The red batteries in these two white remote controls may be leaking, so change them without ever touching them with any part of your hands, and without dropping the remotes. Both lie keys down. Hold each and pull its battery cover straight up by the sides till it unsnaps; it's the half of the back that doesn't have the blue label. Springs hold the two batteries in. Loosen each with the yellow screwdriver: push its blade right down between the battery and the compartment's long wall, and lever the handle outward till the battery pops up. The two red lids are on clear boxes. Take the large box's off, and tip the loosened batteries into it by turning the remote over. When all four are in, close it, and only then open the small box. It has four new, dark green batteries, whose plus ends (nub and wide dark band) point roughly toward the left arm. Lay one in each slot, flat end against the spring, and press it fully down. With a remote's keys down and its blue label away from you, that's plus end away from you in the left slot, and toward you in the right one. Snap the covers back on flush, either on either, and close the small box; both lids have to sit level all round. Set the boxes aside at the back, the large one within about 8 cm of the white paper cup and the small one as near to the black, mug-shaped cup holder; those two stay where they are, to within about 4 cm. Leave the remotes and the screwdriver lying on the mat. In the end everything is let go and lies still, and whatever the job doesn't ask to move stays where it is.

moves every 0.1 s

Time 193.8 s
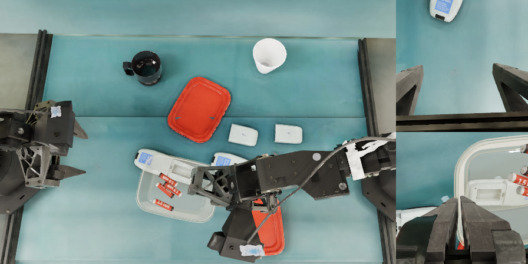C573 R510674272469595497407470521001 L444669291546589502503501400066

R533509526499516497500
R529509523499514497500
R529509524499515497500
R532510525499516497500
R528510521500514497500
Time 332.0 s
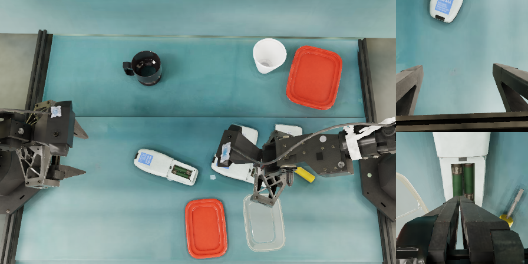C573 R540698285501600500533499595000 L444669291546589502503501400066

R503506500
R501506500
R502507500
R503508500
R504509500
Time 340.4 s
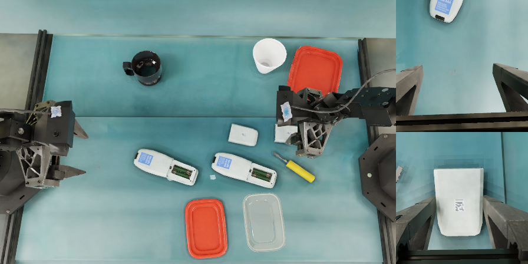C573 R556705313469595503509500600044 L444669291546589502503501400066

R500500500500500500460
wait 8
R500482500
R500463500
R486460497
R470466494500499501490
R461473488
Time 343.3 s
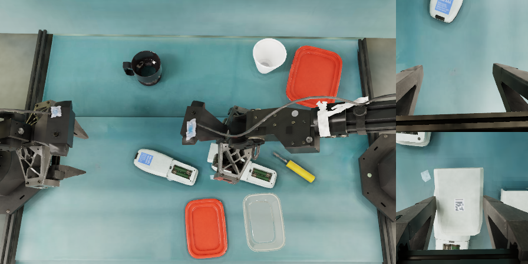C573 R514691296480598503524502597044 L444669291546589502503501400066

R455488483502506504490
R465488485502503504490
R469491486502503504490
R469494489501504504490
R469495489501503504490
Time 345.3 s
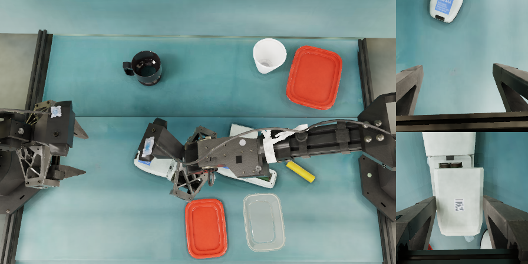C573 R495697289480598508535499594044 L444669291546589502503501400066

R495489497
R495490497
R496490497
R496491498
R497493499
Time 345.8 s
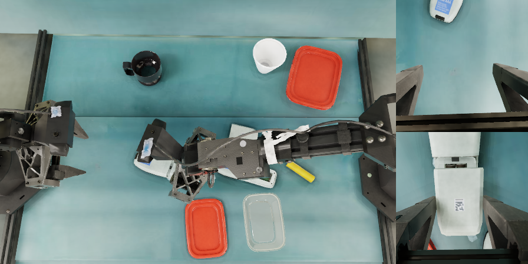C573 R494696288478597508534500594044 L444669291546589502503501400066

R499495501
R500498501
hold
hold
hold
R497501500
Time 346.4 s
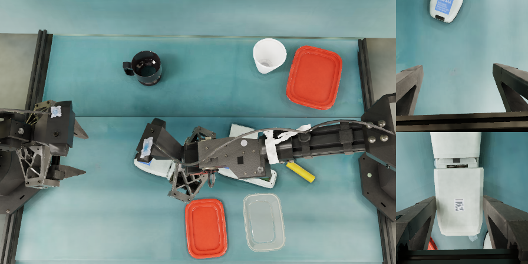C573 R494695288477597508534500594044 L444669291546589502503501400066

R496503499
R496505499
R499510499
R501514499
R502516499
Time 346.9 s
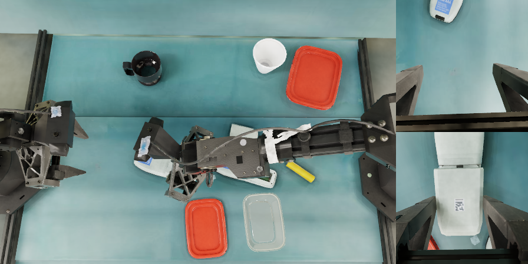C573 R492694288475596508534501594044 L444669291546589502503501400066

R503518499
R503518499
R504516500
R505515500501500497490
R505514499501500497490
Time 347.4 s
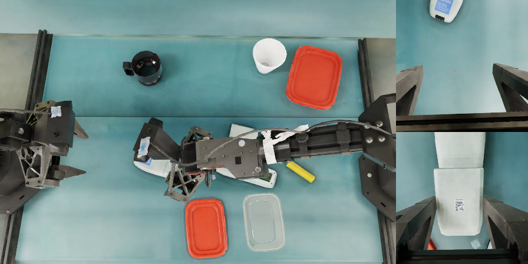C573 R491695288474596508534501594044 L444669291546589502503501400066

R505514499500500497490
R506514499500500497490
R506515499500500496490
R505512499
R504508499
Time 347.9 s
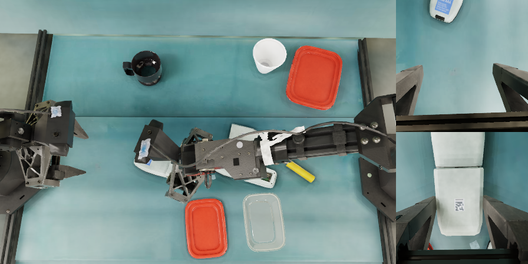C573 R492697288476597508534500594044 L444669291546589502503501400066

R503504499
R501502499
hold
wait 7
R499501500
R499503500
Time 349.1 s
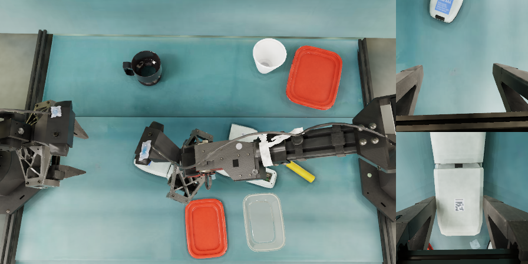C573 R493699288478597508534500594044 L444669291546589502503501400066

R498503501
R497503501
R496502501
R495501501
R495501502
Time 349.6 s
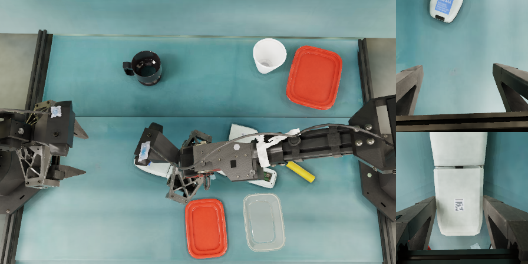C573 R492700288478597508534500594044 L444669291546589502503501400066

R496502502
R497502502
R497501502
R498503502501501503490
R499505502502501506490
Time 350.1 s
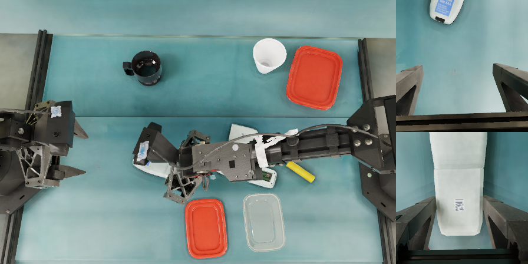C573 R491701288475597509535500594044 L444669291546589502503501400066

R502506501502500505490
R504505501
R505503501
R506504501
R505504501
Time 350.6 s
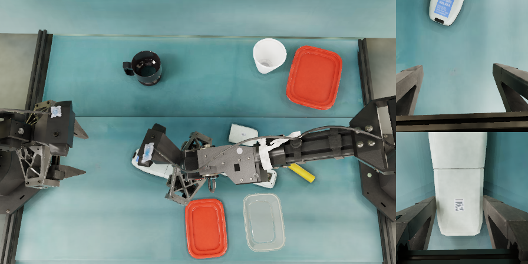C573 R490702288471595510535500594044 L444669291546589502503501400066

R505504501
R503501501
R501499501
R501500502
R501500502
hold
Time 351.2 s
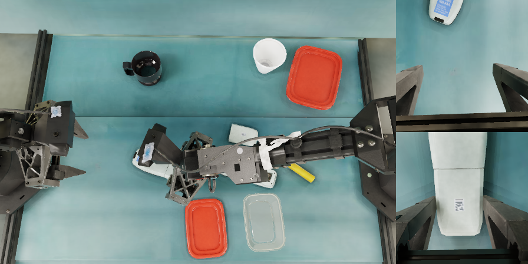C573 R491702288472595510535500594044 L444669291546589502503501400066

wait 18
R500498500
R501496500
R501494500
R500492500
R499492500
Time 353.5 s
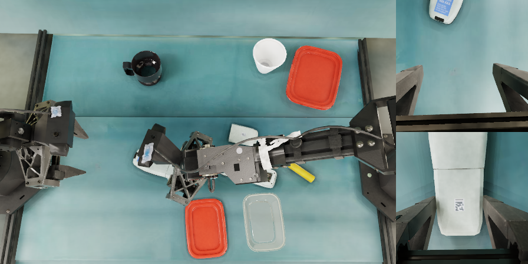C573 R491702288473596511534499594044 L444669291546589502503501400066

R499493500
R499493500
R499494500
R499493500
R498493500
R499494500
R498493500
R499495500
R499496500
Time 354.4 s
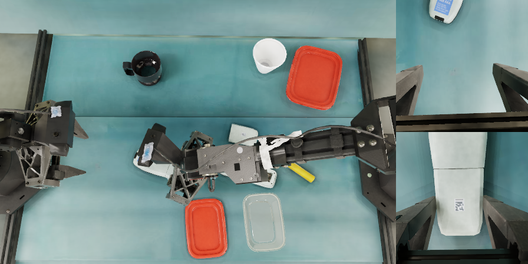C573 R491701288473596510534500594044 L444669291546589502503501400066

R499497500
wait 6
R500503500
R501506500
R501507500
R501508500
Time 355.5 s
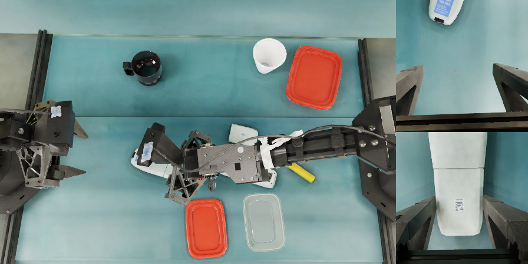C573 R490700288471595510534500594044 L444669291546589502503501400066

R502508499500500498515
R503508500500500498515
R504509500500500498513
R503508500
R503509500
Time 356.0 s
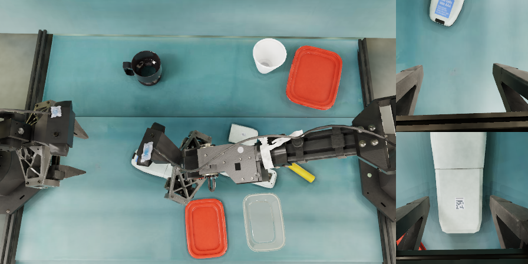C573 R490700288471595510534500594058 L444669291546589502503501400066

R504508500
R503508500
R503507500
R502505500
R501503500
hold
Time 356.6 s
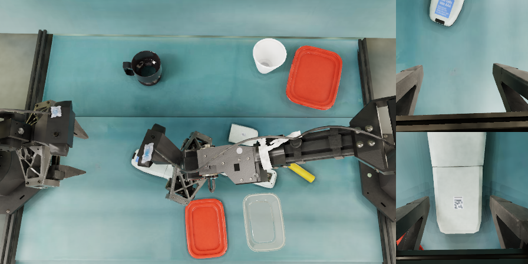C573 R491702288472595510534500594058 L444669291546589502503501400066

R501482500
R500464500
R511465507499498500500
R518470515499496503500
R528484522499496502500
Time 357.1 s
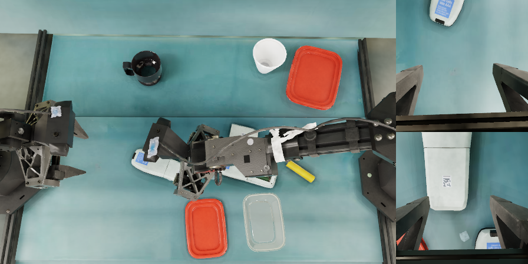C573 R497696291475596509531499595058 L444669291546589502503501400066

R520490516
R521492515499498502500
R525492515499497502500
R531492520499496502500
R521492516
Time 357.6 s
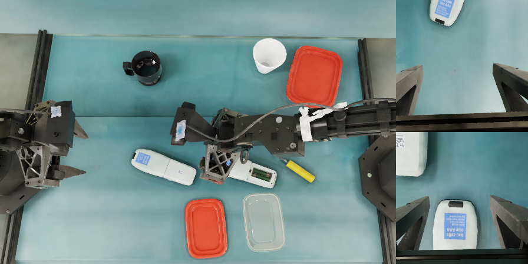C573 R509695299475597507526500597058 L444669291546589502503501400066

R521493515
R526495516500498502500
R529495518500498502500
R521495515
R518496512500500502500
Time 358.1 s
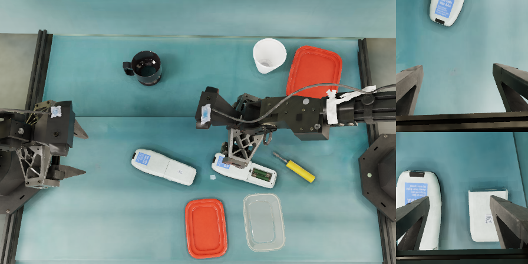C573 R520695306474596507524500597058 L444669291546589502503501400066

R516497509
R515497509500500502500
R513496510
R510497507501500502500
R508497506
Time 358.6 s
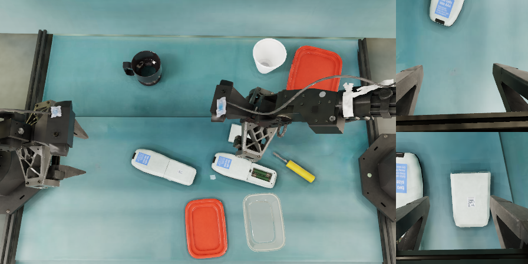C573 R526695310473596507524500597058 L444669291546589502503501400066

R506497504
R506497505
R507497505
R506497505
R504497503
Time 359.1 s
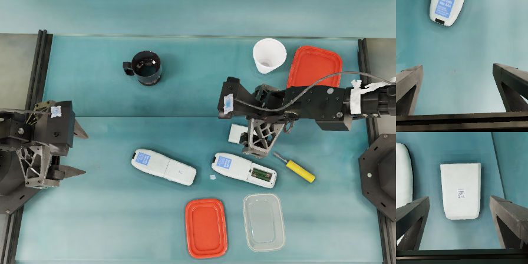C573 R529695312473596507523499597058 L444669291546589502503501400066

R502498501
R500497500
R499497499
R499497499
R499498499
hold
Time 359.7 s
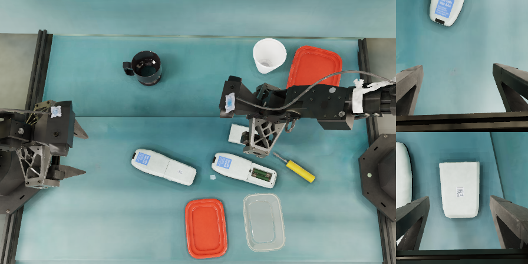C573 R529695312472596507524499597058 L444669291546589502503501400066

hold
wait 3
R500509501500500501500
R500516501
R500520500
R502521500
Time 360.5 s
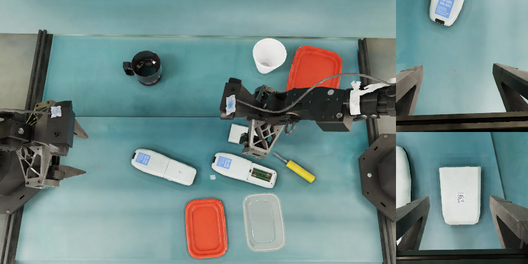C573 R528698312469595508523500597058 L444669291546589502503501400066

R502519501
R502517500
R502513500
R503513500
R503514500
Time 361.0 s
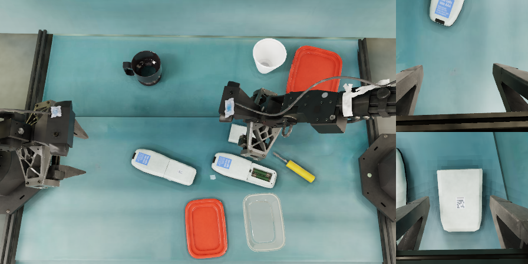C573 R528701312469595508523500597058 L444669291546589502503501400066

R503514500
R503512500
R504511500
R504510500
R504509500
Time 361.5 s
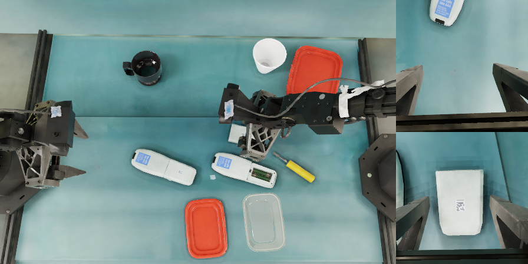C573 R528703312469595508523500597058 L444669291546589502503501400066

R504507500
R504507500
R503505500
R501502500
R501500500500499500460
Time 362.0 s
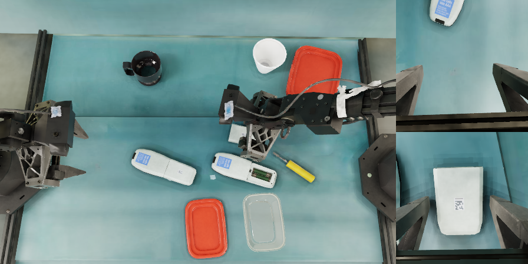C573 R529705312471595507523500597052 L444669291546589502503501400066

R500500500500499500460
R500500499500500500460
R500499500500500500460
R500500500500500500460
R500500500500500500460
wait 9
R500482500
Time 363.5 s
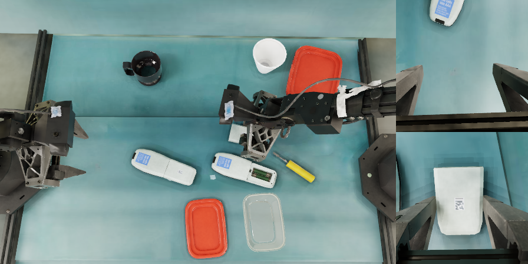C573 R529705312471596507523500597044 L444669291546589502503501400066

R500463500
R497460501
R491466502501500504490
R498478489500503503490
R504484476500505502490
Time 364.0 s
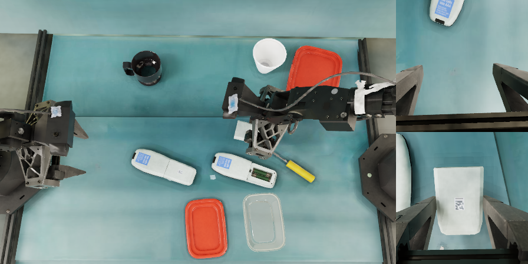C573 R532695310474596507526501596044 L444669291546589502503501400066

R508488467500504501490
R512492463500502501490
R512493467500502501490
R510493471500502501490
R507494477
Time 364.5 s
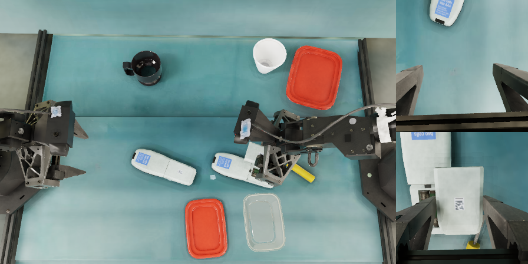C573 R537694296475597507532501595044 L444669291546589502503501400066

R506497481
R504499484501500501490
R503500487
R502500489501499500490
R500499491
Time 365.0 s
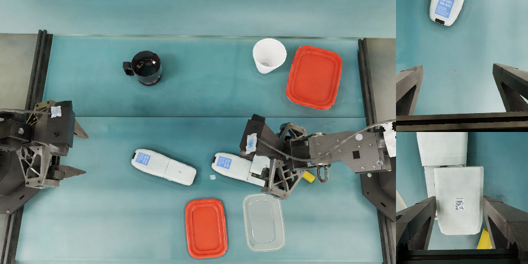C573 R540695290477597508533500594044 L444669291546589502503501400066

R500499491
R501499491500499500490
R501500491
R500499492
R498499495
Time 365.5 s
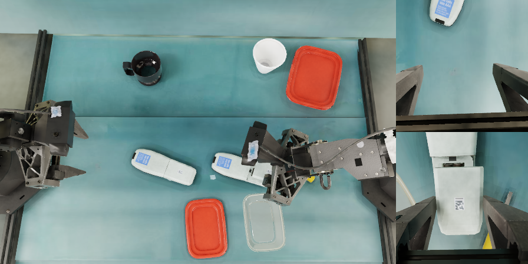C573 R541696287478597508533500594044 L444669291546589502503501400066

R497498497
R498498498
R498498498
R497498498
R498498498
R498498499
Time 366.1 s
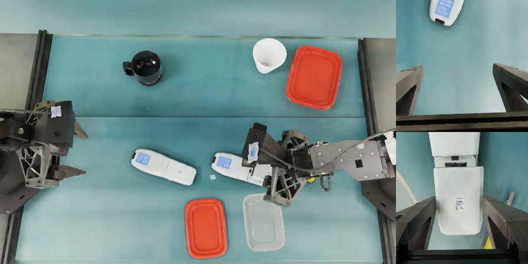C573 R541696287477597508532500595044 L444669291546589502503501400066

R498498499
R498498500
R498498500
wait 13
R498501499
R496502499
R497505499
R499509499
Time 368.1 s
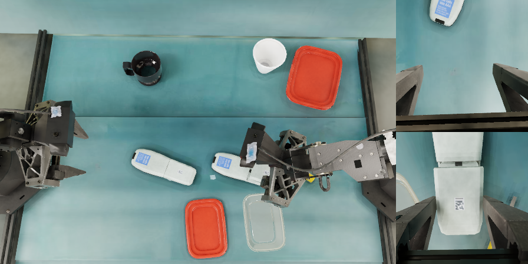C573 R540695286476597508532500595044 L444669291546589502503501400066

R500509499
R501510499
R502510500
R503509500
R505509500
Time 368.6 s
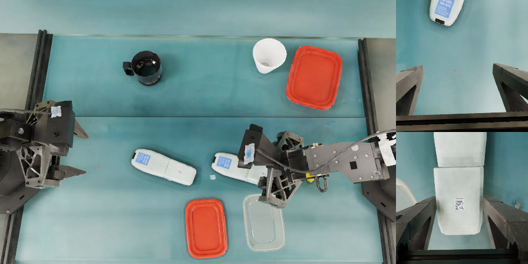C573 R538697286475596508532501595044 L444669291546589502503501400066

R505507500
R505507500
R506507500
R506507500
R505505500
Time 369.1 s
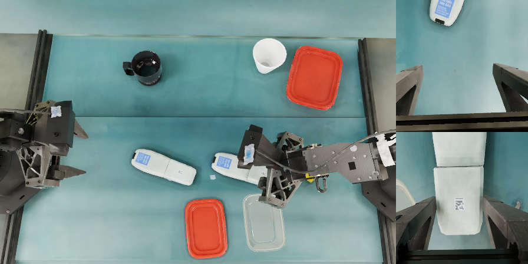C573 R539698286476597508532500595044 L444669291546589502503501400066

R504504500
R503503500
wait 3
R500502500
R500503501
R499503501
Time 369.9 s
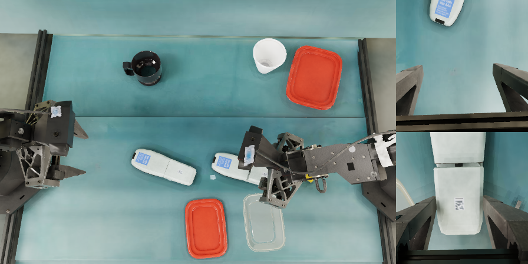C573 R540699286477597508532500595044 L444669291546589502503501400066

R498503500
R497503501
R497503502
R496501501
R497502502
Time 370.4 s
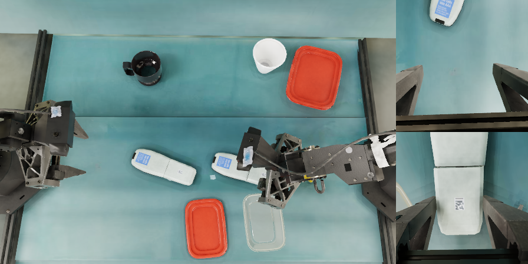C573 R539700286476597508531500595044 L444669291546589502503501400066

R497502502
R497501501
R497502501501500502490
R497503501502500506490
R500504501501500505490
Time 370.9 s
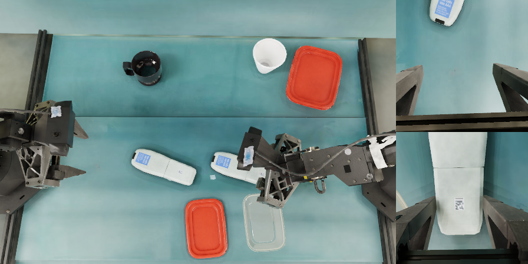C573 R538702287473596510532500595044 L444669291546589502503501400066

R501502500
R503502500
R503502500
R503501500
R503502500
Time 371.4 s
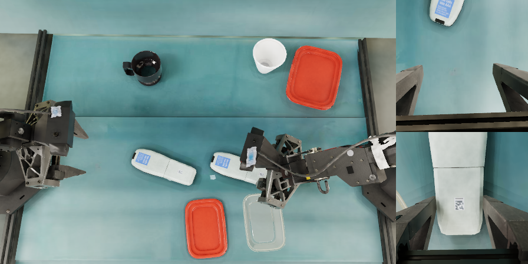C573 R538702287471595510532500595044 L444669291546589502503501400066

R501501500
R499500500
hold
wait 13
R501498500
R501496500
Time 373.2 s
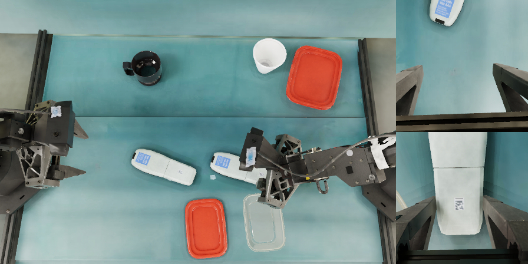C573 R538702287472595510532500595044 L444669291546589502503501400066

R500494500
R499493500
R499494500
R497494500
R496493500
